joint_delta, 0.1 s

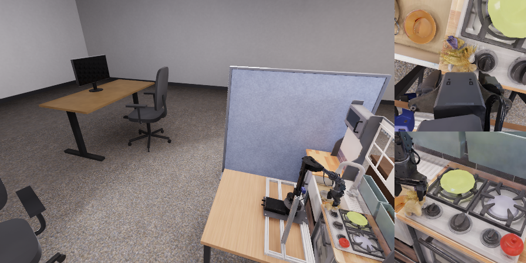R joints 26 0 36 1 53 10, 226 115 66, 2 1 -100, 27 -96 -1, 56. Camera -249 -997 997, -31 84 -46, 94 34 0

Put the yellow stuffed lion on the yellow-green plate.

R494518513501476494501
